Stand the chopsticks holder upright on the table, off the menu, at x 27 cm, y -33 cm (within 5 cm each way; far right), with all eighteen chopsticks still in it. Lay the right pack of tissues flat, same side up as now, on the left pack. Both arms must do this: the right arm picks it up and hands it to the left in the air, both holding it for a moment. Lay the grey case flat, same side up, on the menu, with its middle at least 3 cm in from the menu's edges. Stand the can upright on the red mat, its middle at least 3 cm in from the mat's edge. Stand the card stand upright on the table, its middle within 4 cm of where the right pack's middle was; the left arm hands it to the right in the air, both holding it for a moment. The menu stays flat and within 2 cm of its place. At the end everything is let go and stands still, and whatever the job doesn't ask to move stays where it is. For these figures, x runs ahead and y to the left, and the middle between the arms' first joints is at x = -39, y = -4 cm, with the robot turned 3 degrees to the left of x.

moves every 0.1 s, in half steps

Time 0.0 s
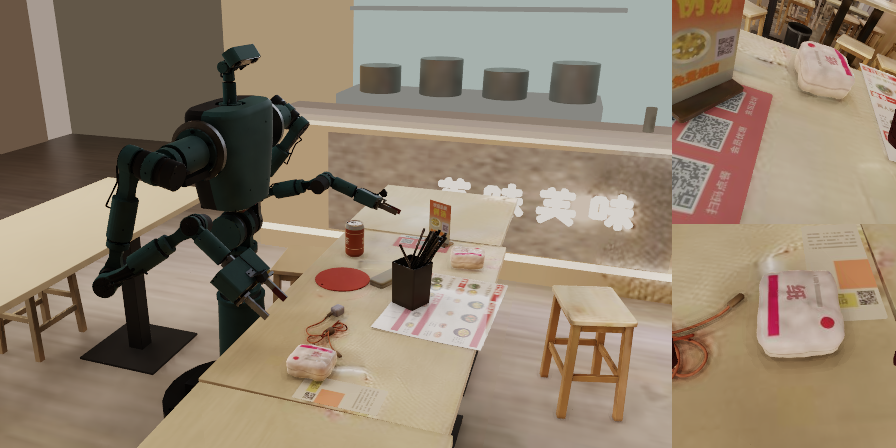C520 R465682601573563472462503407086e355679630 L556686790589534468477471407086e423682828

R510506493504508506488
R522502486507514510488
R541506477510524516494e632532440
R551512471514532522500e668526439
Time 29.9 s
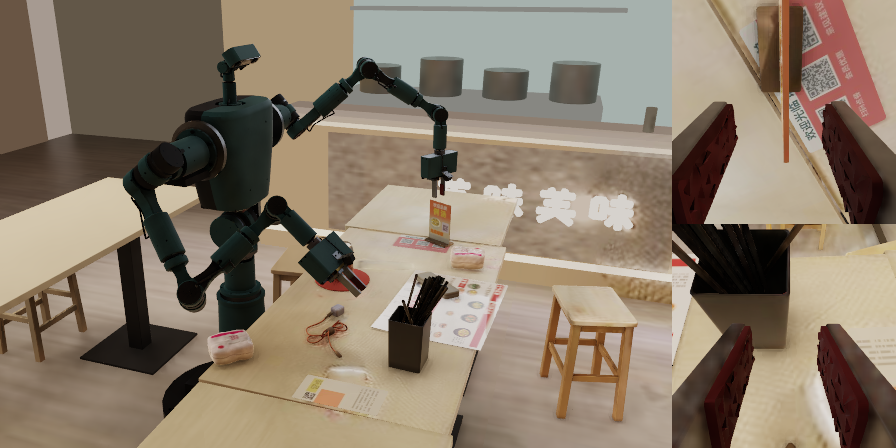C520 R517670600570565471461500408024e415671597 L592676801502600498424500435032e528564811

L497558501
L498540499
L498532499
L500530500
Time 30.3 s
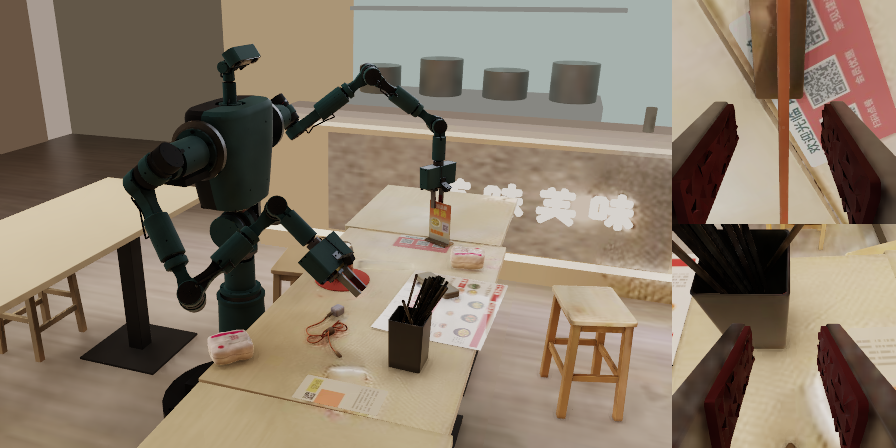C520 R517670600570565471461500408024e415671597 L592685801502600498424500435032e531569811

L500516500500500500469
L500504500500500500469
L500500500498500499483
hold
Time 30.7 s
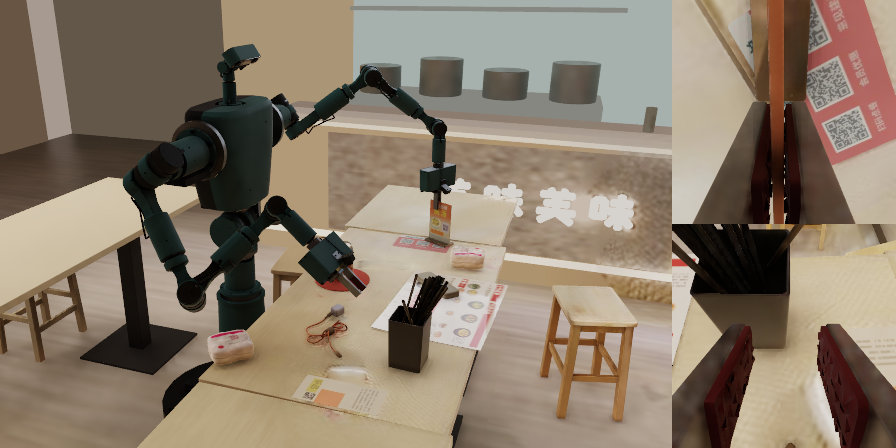C520 R517670599570565471461500408024e415671597 L592686801502600497424500435003e532570811

hold
hold
hold
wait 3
R500500520501492498526 L495478502
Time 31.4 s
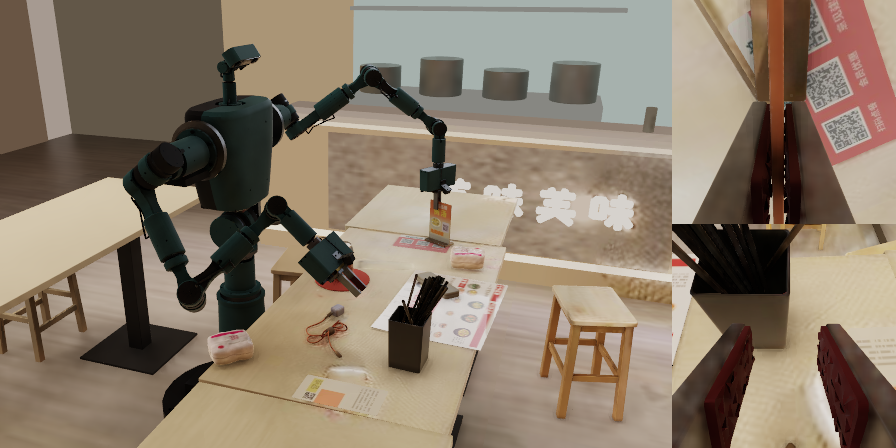C520 R517670600571565471462500407031e414671597 L592686801502600497424500435003e531569812

R497500540501486494526 L492456503
R495502573501476489512 L486424502
R493504594501468487500 L480402504
R490504610502464486500 L468410469500516500498
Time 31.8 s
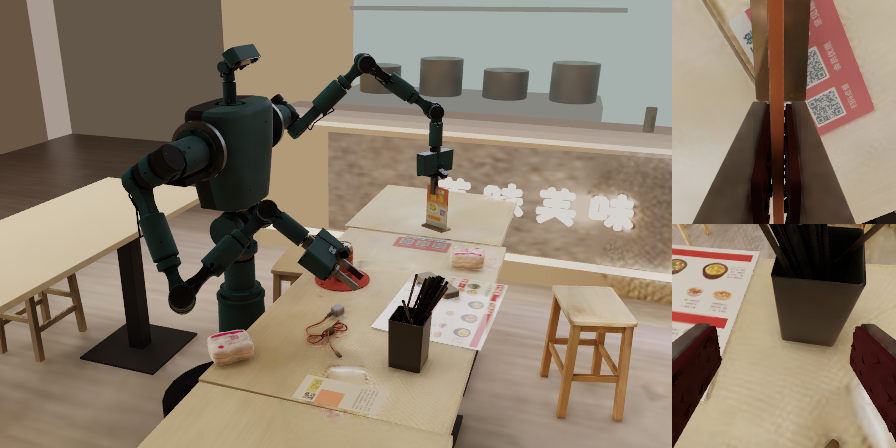C520 R516671616580559486481504402051e408674598 L588670800502600496423499436003e525559812

R490504617501462483500 L455428437501532498498
R490504621501460483500 L444462407500544500498
R488504620501460485500 L445490392500550500498
R489504618502460486500 L441504386500550500498
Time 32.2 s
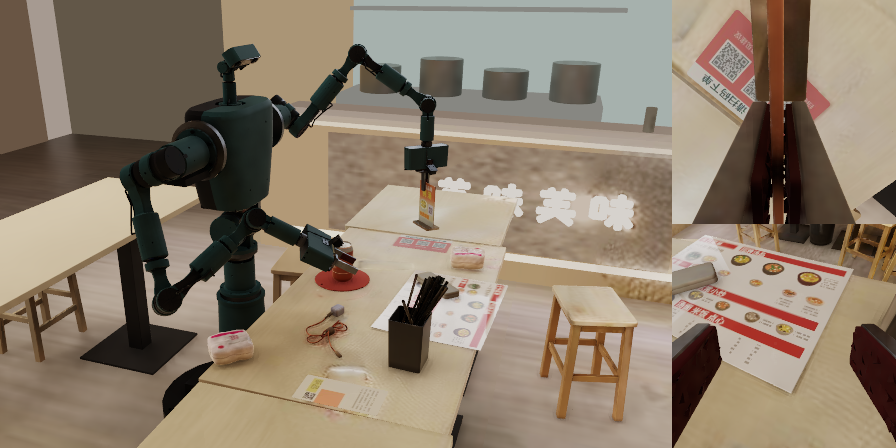C520 R514671642587548512511505401051e400677600 L576663780501600496407499464003e518551806

R488504620503460484500e474506508 L441504386501550498498
R488504620501460483500e484502501 L441504386500552500498
R488504620501460483500 L441506386500552500498
R490504606502466486500 L441506386500552500498
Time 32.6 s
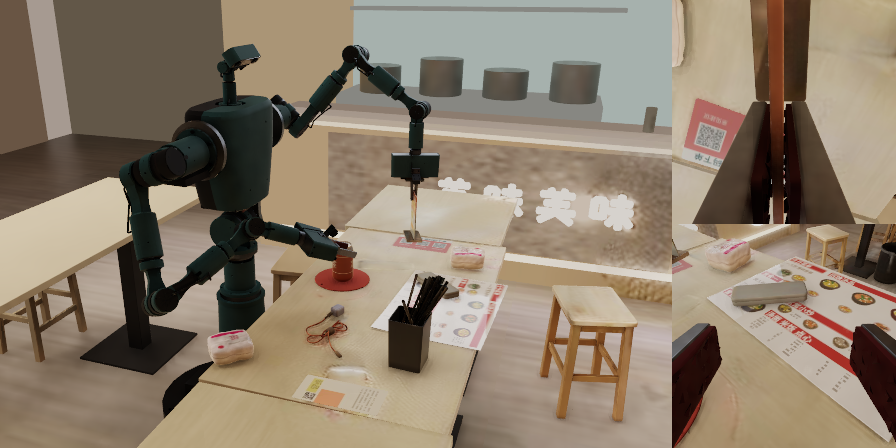C520 R511671667585536538540503408051e397677600 L564664756499600496400500502003e515552796

R491502595501470487500 L441506386500552500498
R493502567500478491500e528482473 L441508386502552501498
R498500543501486494500e529478467 L441508386502552501498
R501500516499492497500 L440508388500550500498
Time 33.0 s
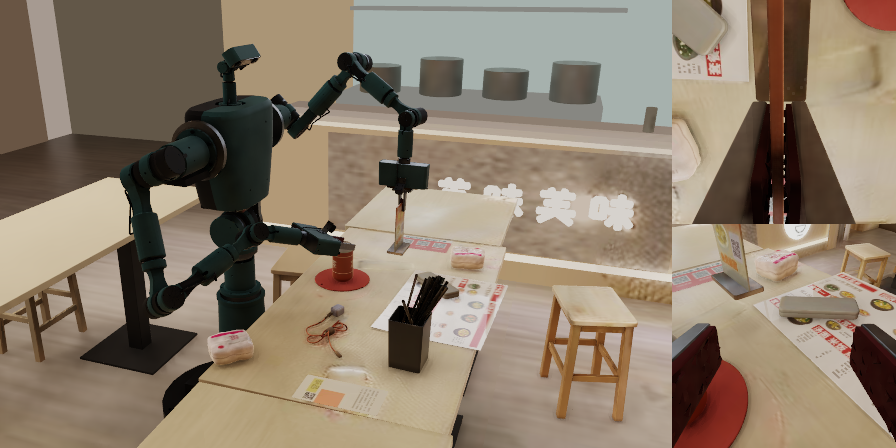C520 R510672680580532550553501415051e401675597 L551665731498600496409500540003e512557783

R500500504 L440506388500550500498
L439506385500552500498
L439508385500552500498
L443508396500546500498
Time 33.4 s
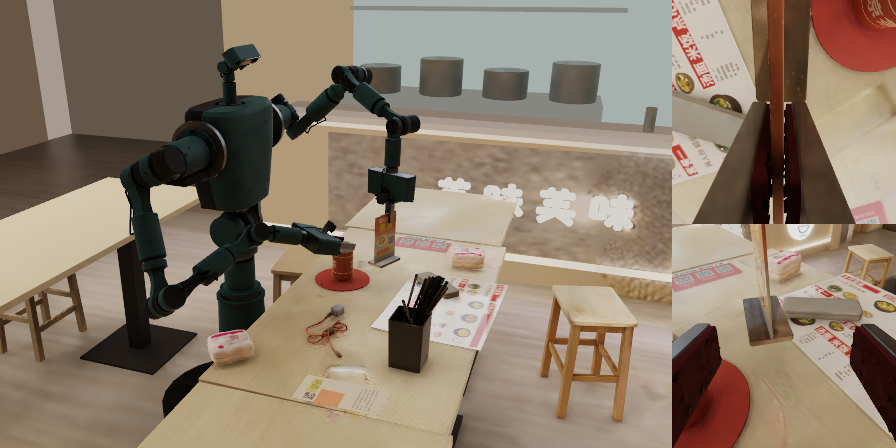C520 R510672681580532551554501416051e402674596 L540666707498600497430500572003e508566769

L447508407502542501498
Re506492487 L461508433502532501498
Re508492488 L472508456500520500498
L488504479500508500498
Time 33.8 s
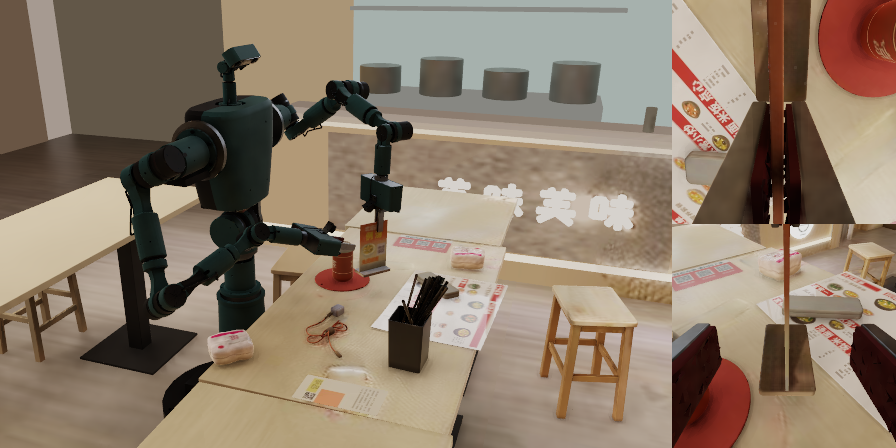C520 R510672680580532551554501416051e402673595 L532667694497600498446500584003e504575760

L497500496
hold
hold
hold
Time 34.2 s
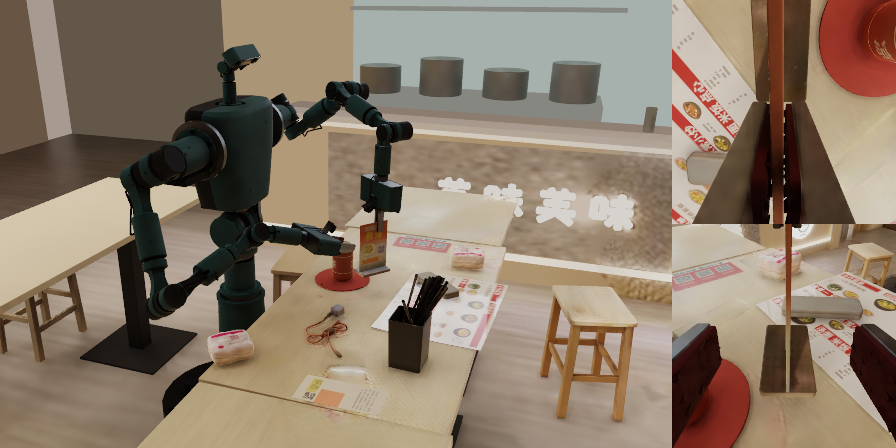C520 R510672680580532551553501416051e403673595 L532667694497600498447500585003e504575760

hold
R516504508500500500485
R534508518500500500485
R551514528500500500493
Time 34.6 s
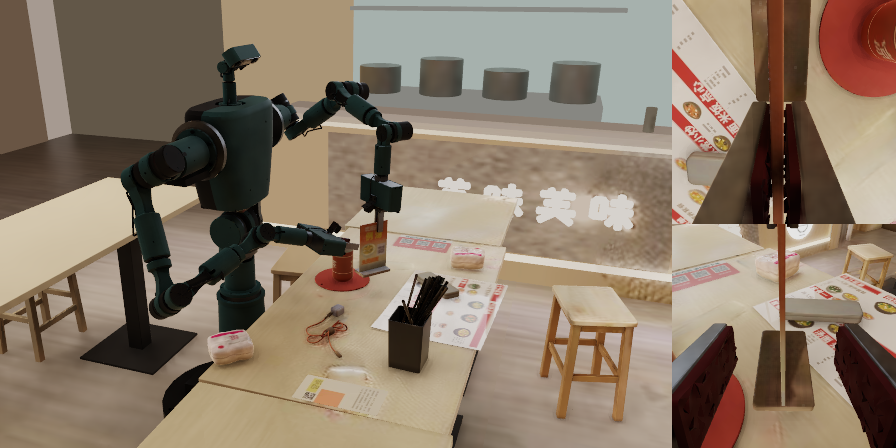C520 R515673682580532551553501415038e406674597 L532667694497600498447500585003e504575760

R559520534
R547516531
R535510525
R529510518
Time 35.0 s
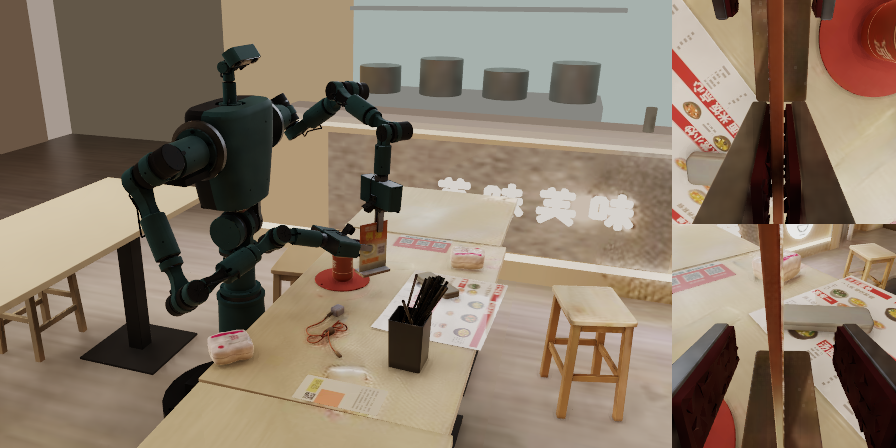C520 R524677688580532551553501415037e414675603 L532667694497600498447500585003e504575760

R524508516
R514504509500500500464
R503500504500500500464
R500500500500500500479
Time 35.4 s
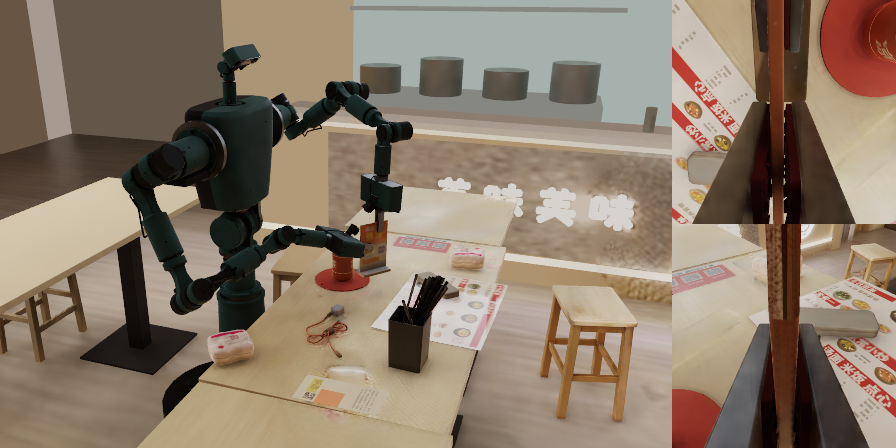C520 R527678690580532551554501416003e416675605 L532667694497600498446500584003e504575760

hold
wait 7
L499500497500500500540
L500500500500500500540
L500500500500500500535
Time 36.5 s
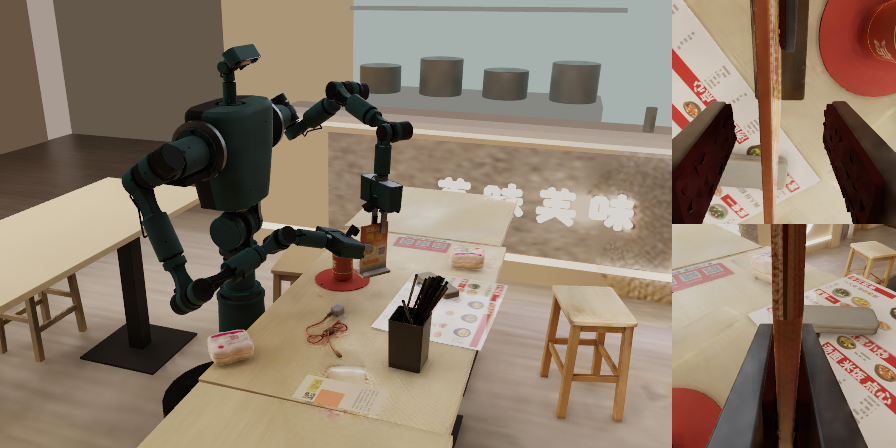C520 R527679690580532551553501415003e416675605 L532667694497600498447500585040e504575760

R500498500 L500500500500500500517
R481502489 L500482500
R460506477 L500464500
R438514449500504500498 L494452513
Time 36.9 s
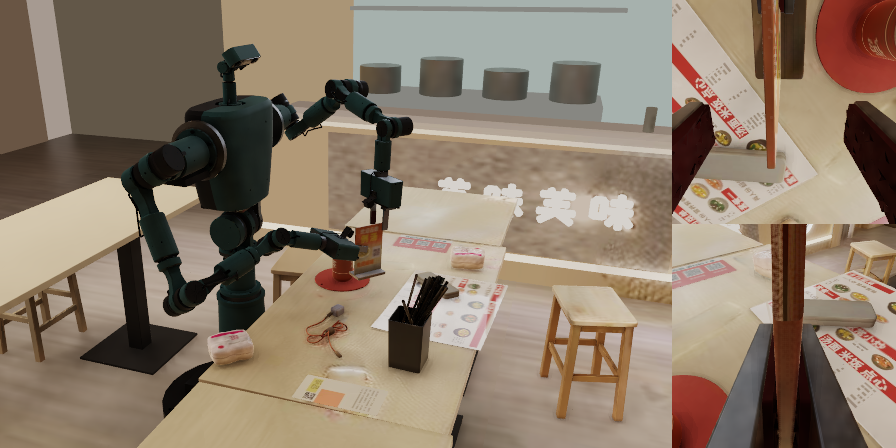C520 R521679686580532551553501415003e409675602 L532663695497600499447499585050e503572761

R421514428500508500498 L485446528
R427516402500516500498 L478462547
R440512388500524500498 L473482558
R449512379499528502498 L478492547
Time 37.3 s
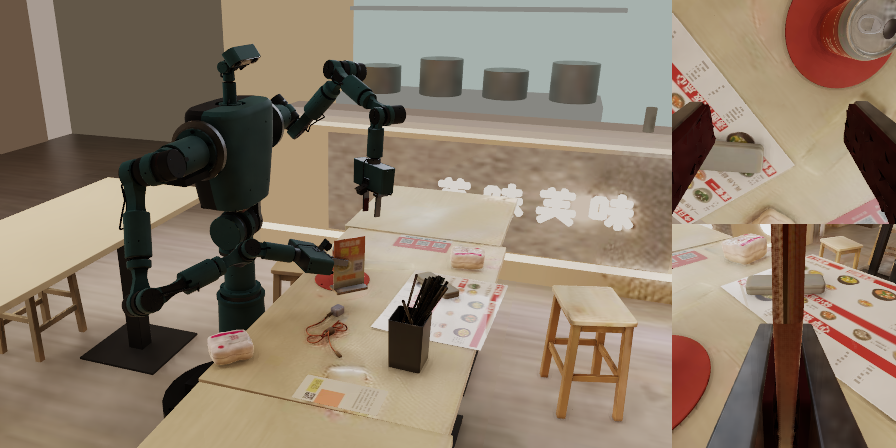C520 R507681665586532539541501409003e385675597 L526657704496600499447499585050e502559769

R454512377500530500498 L486492531
R455510375498530499498 L492496516
R455510375499530502498 L498498504
R455510375499530502498
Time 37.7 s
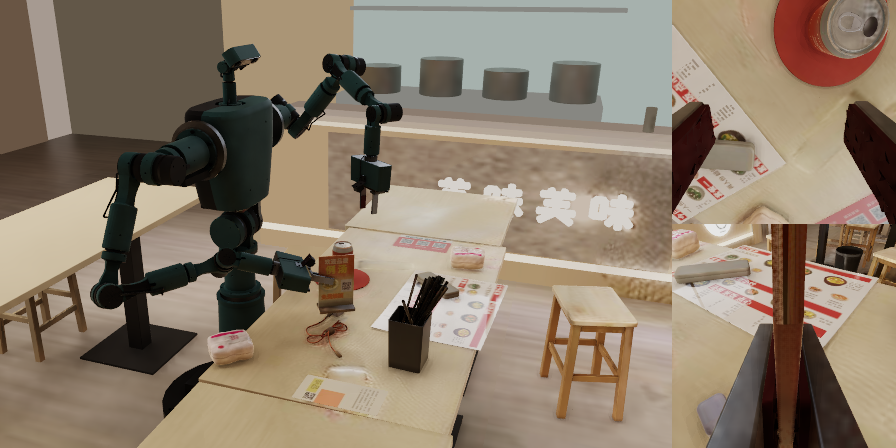C520 R498683638593532519520501402003e363672599 L525656708497600498447499585050e502556772

R455510375500530500498
R455510375500532500498e419484541
R456510378500532500498
R456510378500530500498
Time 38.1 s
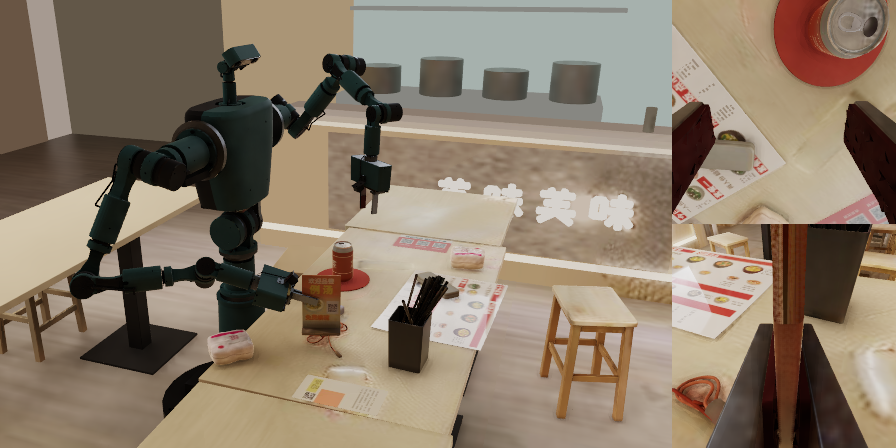C520 R488685612595532497496501400003e348668606 L525656708497600498447499585050e502556772

R455510375500530500498
R463518390500528500498
R472526405500524500498
R492540447500512500498
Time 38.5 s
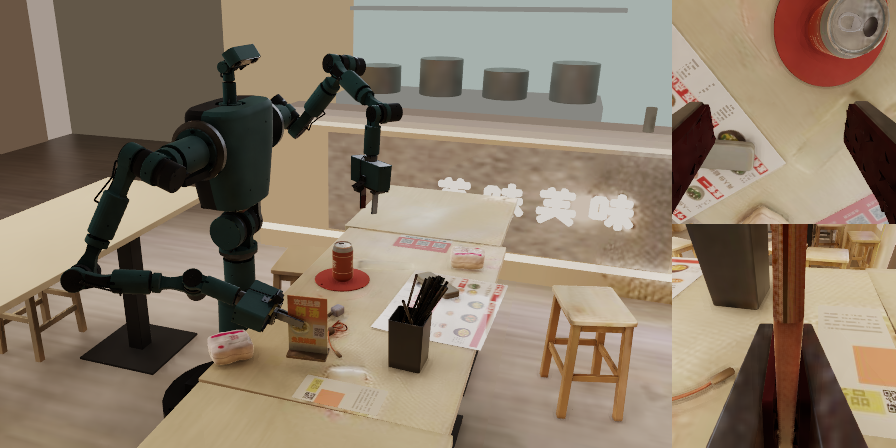C520 R482689590593531480478501402003e342668614 L525656708497600498447499585050e502556772

R508552482
R510542498
R503530499
R500514500
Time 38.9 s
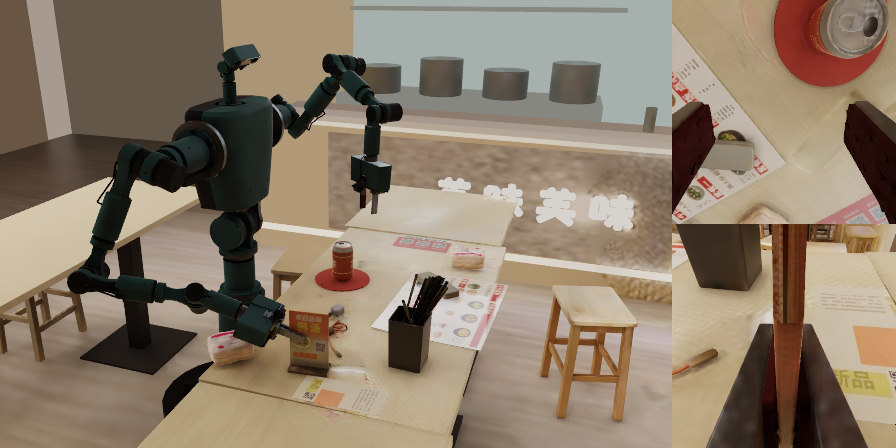C520 R483696590593531479478500402003e344671618 L525656708497600498447499585050e502556772

hold
hold
hold
R500500500502500501540
R500500500502500501540
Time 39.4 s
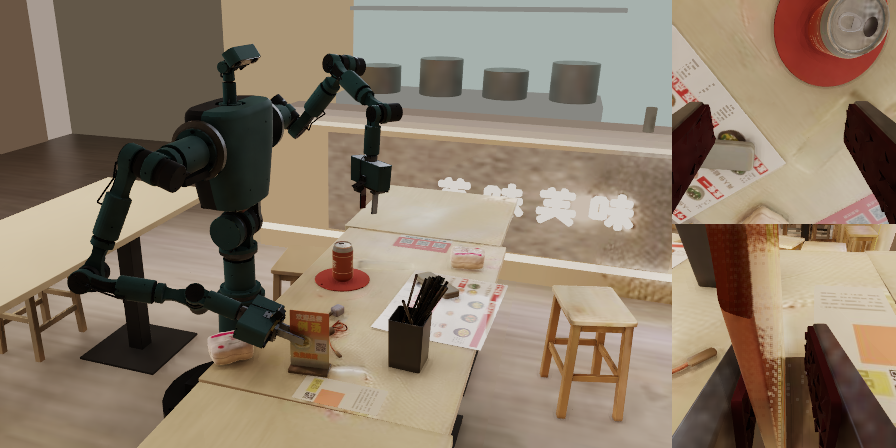C520 R483697589593531479478501402024e343671618 L525656708497600498447499585050e502556772

R500500500500500500540
R500498500500500500527
R482490505500500500510
R463482509
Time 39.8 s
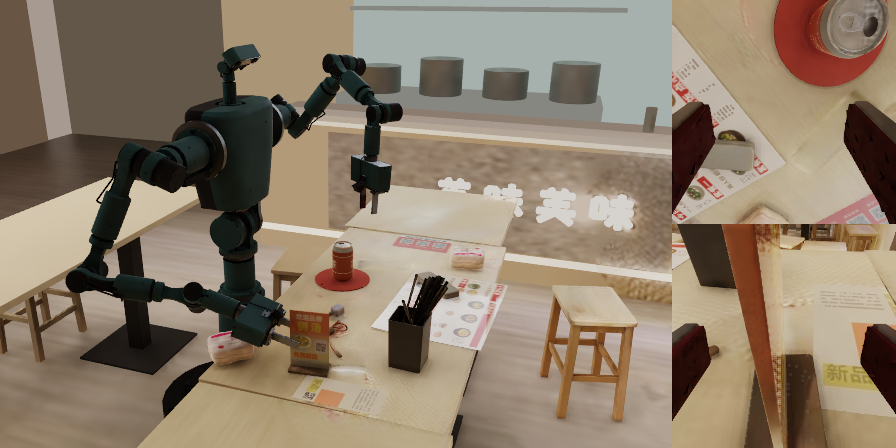C520 R480696590593532479478501402059e341669619 L525656708497600498447499585050e502556772

R436472514
R416464518
R403472523517502497514
R396480529534504494514
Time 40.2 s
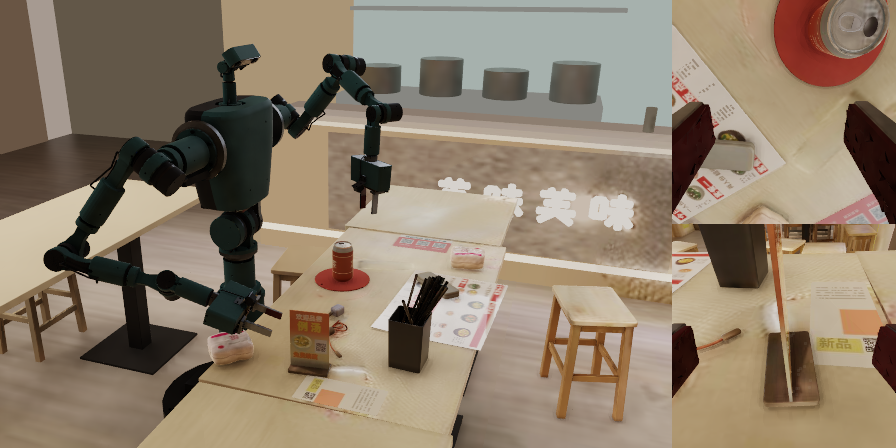C520 R463689594593531481477509403071e326657628 L525656708497600498447499585050e502556772

R398490529549506490505
R402496529557506487500
R402498529560506486500
R401500528560508486500
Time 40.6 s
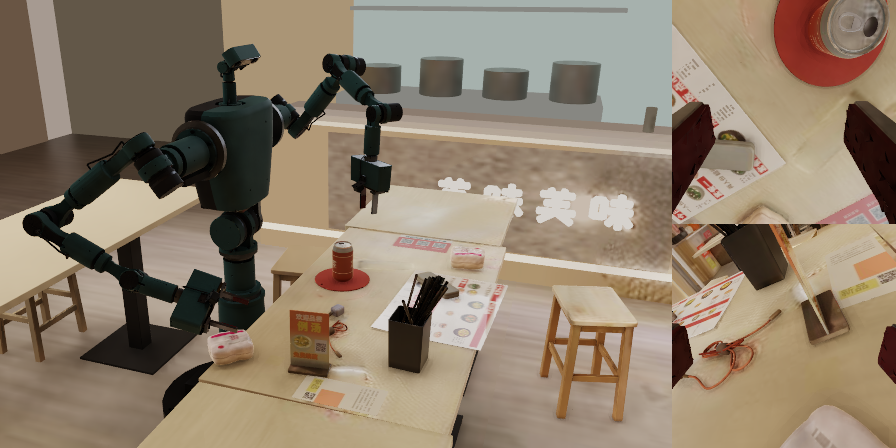C520 R442687601596527489476551417074e313637637 L525656708497600498447499585050e502556772

R401500527560508486500
R403498527560506486500
R410508526558506485500
R416518524558506485500
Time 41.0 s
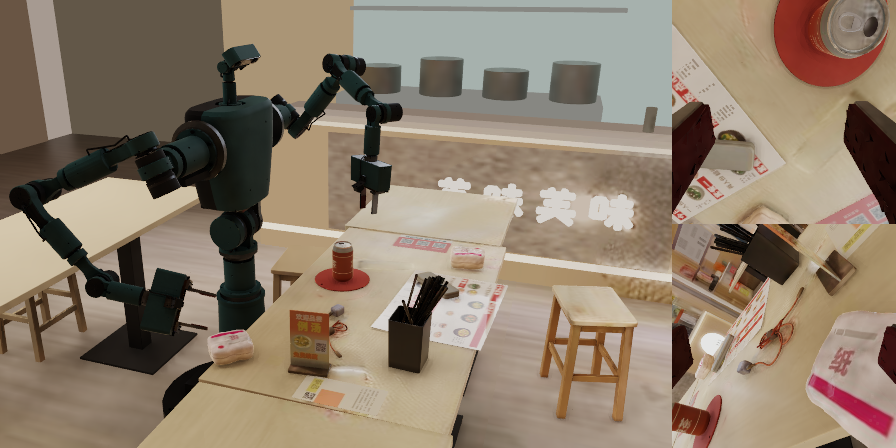C520 R422688606598519494481584449074e308623637 L525656708497600498447499585050e502556772

R435548520559506483500
R453574515558506481500
R474584508551504480500
R487588505544504481500
